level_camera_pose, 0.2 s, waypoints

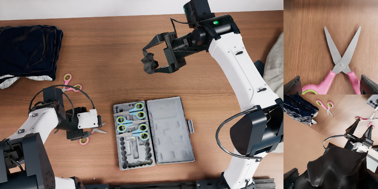R 27 631 355, -81 59 -4, 35 43 -83, 68. L -203 870 206, 39 91 11, 15 5 -99, 63. Camera 896, 0 93 36, 100 0 0
R507658339419559496535543417068 L449717302539591511515505401063

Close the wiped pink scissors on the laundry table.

R507658339419559497535543417028 L450721299541591505514499401063
